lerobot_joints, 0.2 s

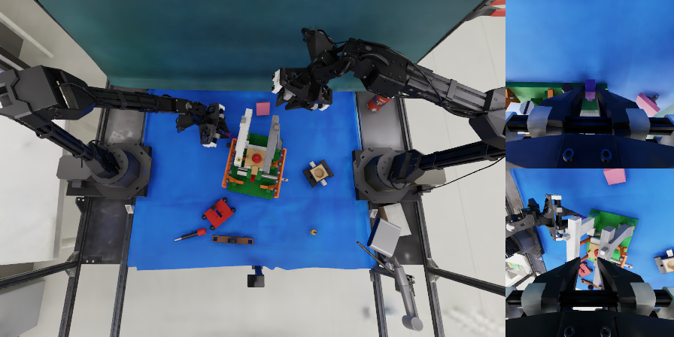R joints -24 -6 5 12 66 67, 135 -73 284, 1 43 -90, -6 -90 -43, 25. L joints 31 11 40 -51 23 -94, 143 104 40, -8 -49 -87, 99 -17 0, 13. Camera -147 15 801, 21 -2 -98, 2 -100 2
{"right_j1.pos": -24.2, "right_j2.pos": -6.3, "right_j3.pos": 5.4, "right_j4.pos": 12.0, "right_j5.pos": 66.2, "right_j6.pos": 67.3, "right_grip.pos": 38, "left_j1.pos": 31.2, "left_j2.pos": 10.7, "left_j3.pos": 39.7, "left_j4.pos": -51.4, "left_j5.pos": 22.6, "left_j6.pos": -94.4, "left_grip.pos": 21}

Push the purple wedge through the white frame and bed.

{"right_j1.pos": -24.2, "right_j2.pos": -6.3, "right_j3.pos": 5.4, "right_j4.pos": 12.0, "right_j5.pos": 66.2, "right_j6.pos": 67.3, "right_grip.pos": 39, "left_j1.pos": 30.8, "left_j2.pos": 11.2, "left_j3.pos": 38.9, "left_j4.pos": -51.0, "left_j5.pos": 22.9, "left_j6.pos": -94.8, "left_grip.pos": 0}
